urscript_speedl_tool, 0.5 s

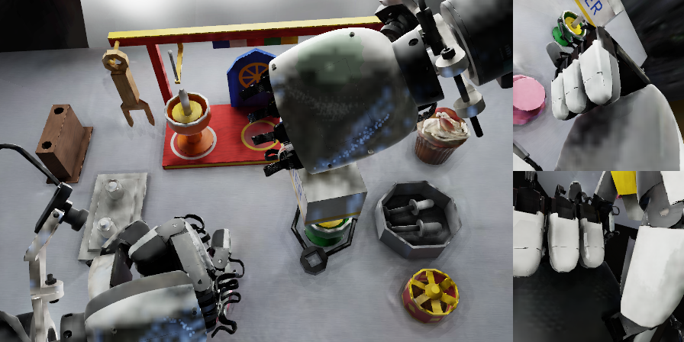R 48 330 261, 0 100 -1, 98 0 21, 18, tips 44 95 67, 46 50 72, 27 74 5, 40 74 -9, 51 73 -27. L -95 394 194, 7 79 61, 99 0 -12, 64, tips 32 -118 72, 34 -28 75, 12 -75 5, 24 -76 -10, 38 -78 -26. Camera 491, -4 82 56, 100 5 0

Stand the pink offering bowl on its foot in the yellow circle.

speedl(in_tool([0.071, -0.251, 0.049, -0.01, -0.01, 0.23]), a=5) # right
rq_move(255) # right
set_thumb([0.000, 0.000, 0.000]) # right
set_index([0.000, 0.000, 0.000]) # right
set_middle([0.000, 0.000, 0.000]) # right
set_ring([0.000, 0.000, 0.000]) # right
set_little([0.000, 0.000, 0.000]) # right
speedl(in_tool([-0.087, 0.018, 0.019, -0.04, -0.10, 0.05]), a=5) # left
rq_move(94) # left
set_thumb([0.000, 0.000, 0.000]) # left
set_index([0.000, 0.000, 0.000]) # left
set_middle([0.000, 0.000, 0.000]) # left
set_ring([0.000, 0.000, 0.000]) # left
set_little([0.000, 0.000, 0.000]) # left
